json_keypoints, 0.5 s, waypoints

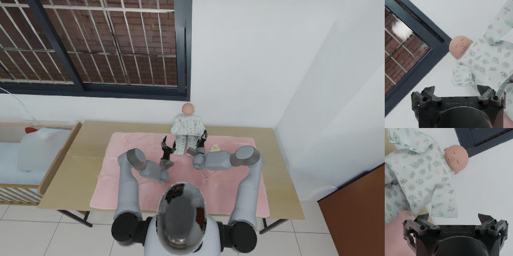R 713 -75 225, 97 -5 -25, 21 -39 90, 102. L 697 166 169, 99 -9 13, 2 -70 -71, 89. Camera -128 -20 1312, 64 2 -77, 5 -100 2
{"right": {"points": [597.2, -68.1, 254.4, 700.7, -50.7, 170.3, 725.9, -98.4, 279.3]}, "left": {"points": [578.5, 177.3, 153.5, 698.3, 127.8, 129.7, 695.7, 204.3, 207.4]}}

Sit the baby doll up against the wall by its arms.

{"right": {"points": [582.1, -67.9, 268.2, 685.5, -49.9, 184.0, 710.9, -98.0, 292.9]}, "left": {"points": [563.7, 188.0, 162.7, 683.5, 138.4, 138.7, 680.9, 215.1, 216.8]}}
